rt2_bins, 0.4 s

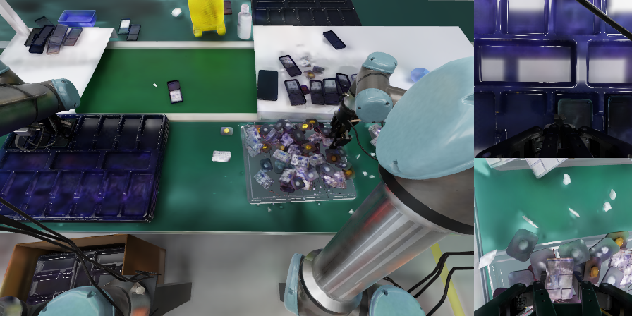R 512 -353 32, -16 7 -98, -98 8 17, 42. L 525 605 42, 0 0 -100, 0 100 0, 1. Camera 75 2 741, 46 -1 -89, 0 -100 1

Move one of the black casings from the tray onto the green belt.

0 128 128 146 128 128 128 250 140 85 151 128 128 128 255
